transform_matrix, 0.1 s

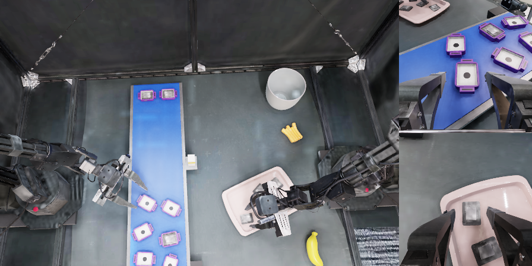R -104 -137 33, -11 72 -69, 99 13 -3, 41. L -33 188 68, -45 -73 -51, -85 53 -1, 52. Camera -238 21 1019, 39 -2 -92, -6 -100 0
right matrix: -0.066 0.991 -0.113 -0.104 0.687 0.127 0.715 -0.137 0.723 -0.030 -0.690 0.033; gripper: 0.041
left matrix: -0.272 -0.851 -0.449 -0.033 -0.430 0.525 -0.734 0.188 0.861 -0.006 -0.509 0.068; gripper: 0.052

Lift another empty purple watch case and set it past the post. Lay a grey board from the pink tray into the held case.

right matrix: -0.067 0.991 -0.114 -0.104 0.686 0.129 0.716 -0.137 0.724 -0.030 -0.689 0.032
left matrix: -0.272 -0.850 -0.450 -0.033 -0.430 0.526 -0.734 0.188 0.861 -0.006 -0.509 0.067; gripper: 0.053
